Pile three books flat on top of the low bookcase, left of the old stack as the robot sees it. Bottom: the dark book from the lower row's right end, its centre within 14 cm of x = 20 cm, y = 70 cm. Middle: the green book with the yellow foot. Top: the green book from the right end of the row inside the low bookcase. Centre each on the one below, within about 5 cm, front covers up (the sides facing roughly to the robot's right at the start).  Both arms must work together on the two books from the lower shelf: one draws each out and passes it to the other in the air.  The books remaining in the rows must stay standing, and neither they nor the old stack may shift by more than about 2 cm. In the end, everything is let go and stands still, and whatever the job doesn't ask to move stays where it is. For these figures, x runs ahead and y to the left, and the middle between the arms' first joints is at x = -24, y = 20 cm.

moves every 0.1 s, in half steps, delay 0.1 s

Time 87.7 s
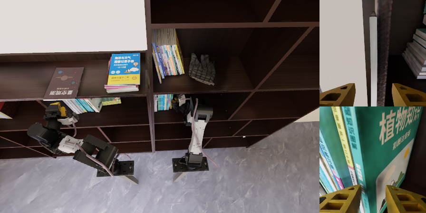C558 R530730413441522578580503560025 L379663358494501600500600499037

R512504505498506498500
R510504505498506498500
R508504505500506498500
R508504505500506498500
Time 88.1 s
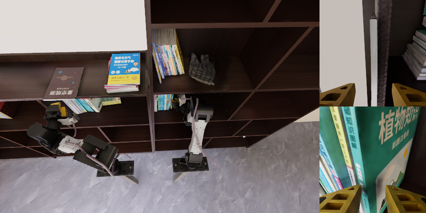C558 R531730413441522578580503560025 L379663358495501600500600499037

R510504505498506498500
R510504505498506498500
R510504505500506498500
R510502505500506498500
R510504505500506498500
R508504505500506498500
R508504505498506498500
R514504505498506498500
R520504506500506498500
R525502506500506498500
R527502507500506498500
R527502507
R525502508
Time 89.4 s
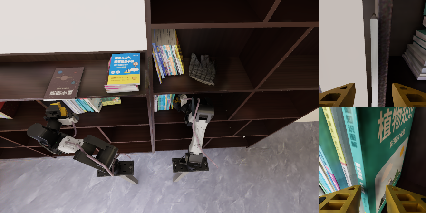C558 R533730413441522578580503560025 L379663358495501600500600499037

R521502508
R519502508
R513502507
R507500507
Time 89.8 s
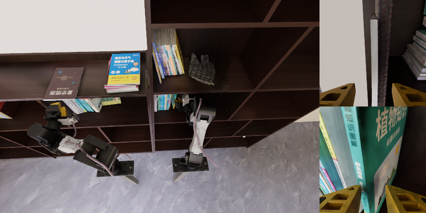C558 R537731413442522578581503559025 L379663358495501600500600499037

R498500502
R494500497
R492500497
R493502493
R491502489
R491502489
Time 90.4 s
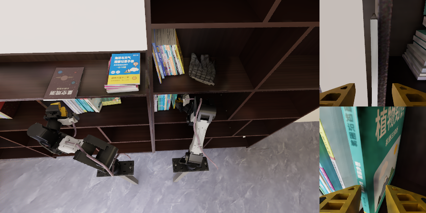C558 R537731413442522579581503559025 L379663358495501600500600499037

R491502491
R491502491
R491502491
R491502491
R489502491
R489502491
R491502491
R491502491
R489502491
R489502491
R491502491
R491502491
R491502485498500498514
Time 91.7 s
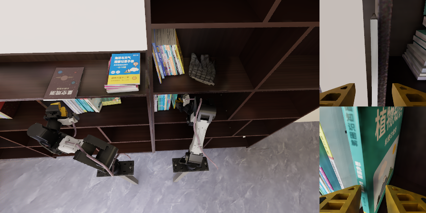C558 R538731413443522579582502558025 L379663358495501600500600499037

R490502481498500498514
R486500479498498500506
R478498476500496502500
R472496479500508502500
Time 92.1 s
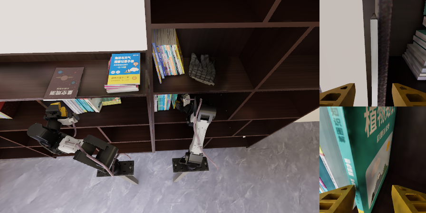C558 R540732414448524582585501553038 L379663358495501600500600499038

R467498483502522502500
R463504486500530504500
R469510489495538508500
R487508493495530508500
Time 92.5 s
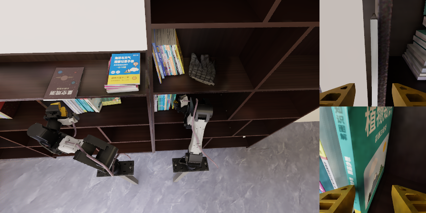C558 R537732413459522589591498542038 L379663358495501600500600499038

R501504494495522506500
R505500494498512504500
R502496496500508504500
R496494496
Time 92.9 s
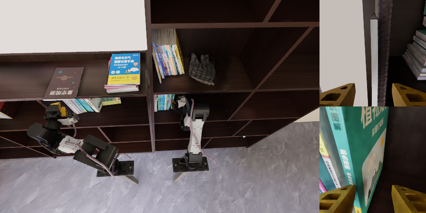C558 R536733413467524591594500534038 L379663358495501600500600499038

R496494496
R496494498
R494492497
R494494497
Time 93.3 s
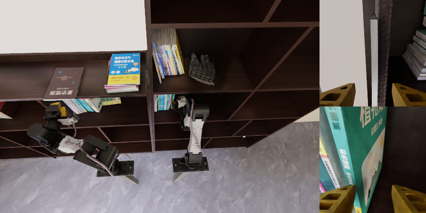C558 R536733413468524592594500533038 L379663358495501600500600499038

R494492497
R494492497
R496492498
R496492498
R493490493502486502500
R491488491502470502500
R489488487502454502500
R471478485506440505500
R452472475508428505500
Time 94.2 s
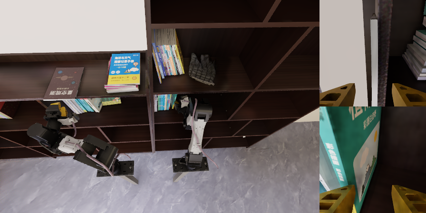C558 R542736414465528589593501536038 L379663358495501600500600499038

R439470468510420505500
R439464468514424505500
R441458470515430508500
R444458473515444508500
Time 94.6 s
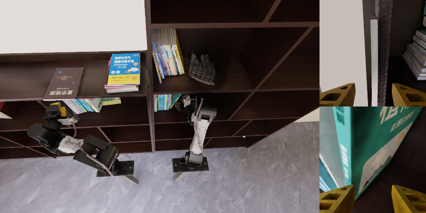C558 R541737413445530578582504557038 L379663358495501600500600499038

R446458473515456508500
R444464473513466507500
R444468473509472507500
R450470475509476507500
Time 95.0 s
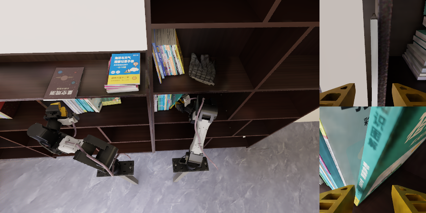C558 R539736413436527572576503565038 L379663358495501600500600499038

R446470475509476507500
R442474474507478507500
R446478473505478507500
R453482471501480506500
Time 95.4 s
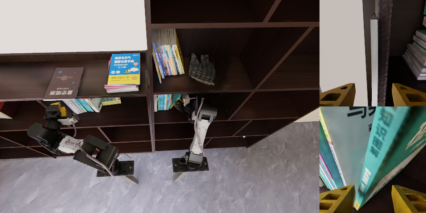C558 R537734413435525572574500567038 L379663358495501600500600499038

R460482472501480506500
R460482472501482506500
R460482472501482506500
R460482472501482506500
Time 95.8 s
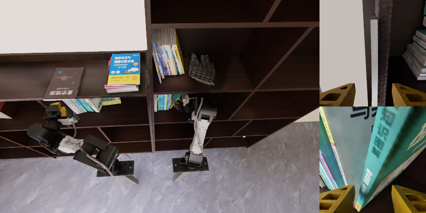C558 R536734413435525571574500567038 L379663358495501600500600499038

R466480475501482506500
R476478482503486506500
R485476491506490505500
R489480493504492504500
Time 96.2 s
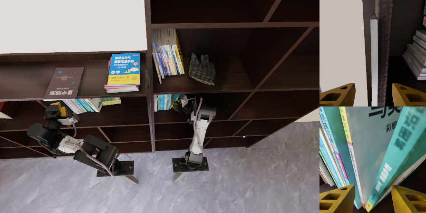C558 R533734410431525568570502571038 L379663358495501600500600499038

R492486497504494502500
R496492500
hold
hold
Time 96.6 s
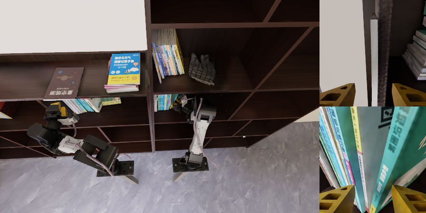C558 R532732409428522566568502573038 L379663358495501600500600499038

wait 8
R503504508498516504500
R505504515495528510500
R505516513487540515495
R511534511476546518495
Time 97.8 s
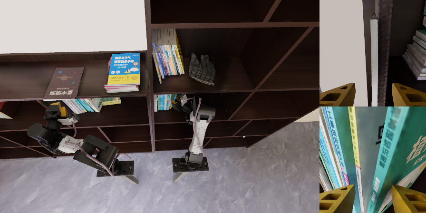C558 R531728411432517571572499569037 L379663358495501600500600499038

R519544512472550519495
R525550512474552520500
R529550513474554520495
R529552513474554520500
